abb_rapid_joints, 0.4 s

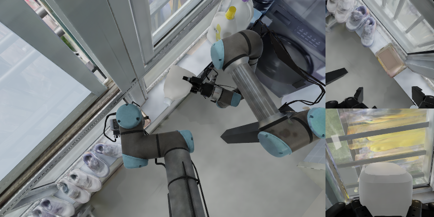R joints 69 6 109 -296 -45 -80, 530 -212 236, 92 40 0, -6 15 -99, 69. L joints 52 -72 111 -129 -89 90, 505 129 429, 1 1 -100, 78 -62 0, 88. Camera 365 119 1364, 12 -13 -98, -72 -69 0
T_ROB_R: MoveAbsJ [68.8,6.2,108.9,-295.7,-45.3,-80.1], vmax, fine, tool0;
T_ROB_R: g_MoveTo 69.1;
T_ROB_L: MoveAbsJ [51.9,-72.3,111.3,-128.7,-88.9,90.3], vmax, fine, tool0;
T_ROB_L: g_MoveTo 87.6;

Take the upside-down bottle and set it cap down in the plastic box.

T_ROB_R: MoveAbsJ [73.9,-0.5,112.8,-294.7,-41.1,-116.5], vmax, fine, tool0;
T_ROB_R: g_MoveTo 29.0;
T_ROB_L: MoveAbsJ [51.1,-71.8,110.3,-128.3,-88.9,89.5], vmax, fine, tool0;
